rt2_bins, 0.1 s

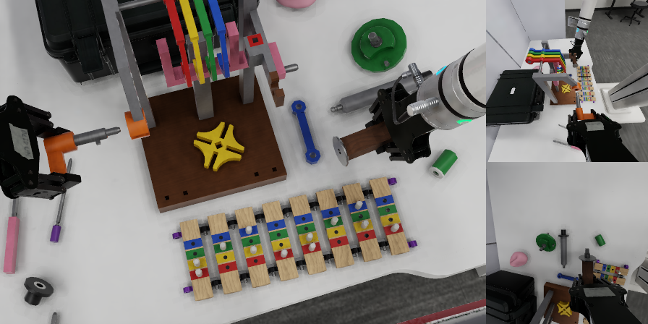R 351 -173 90, 19 20 -96, -97 -11 -22, 27. L 365 180 236, 0 -49 -87, -100 0 0, 43. Camera 110 69 822, 32 -9 -94, -27 -96 0

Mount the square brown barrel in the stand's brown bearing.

0 126 132 131 128 128 127 202 128 128 128 128 128 128 137
